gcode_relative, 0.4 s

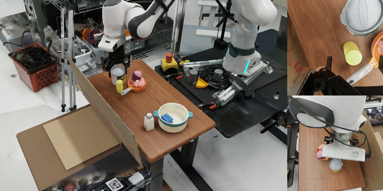R 628 -134 96, 0 0 -100, -99 17 0, 72. Camera 1020 811 854, -37 -66 -66, -88 48 1

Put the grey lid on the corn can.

G91 G1 X-9.3 Y-27.1 Z-2.5 A-2.0 B0.1 C4.8 S88.3
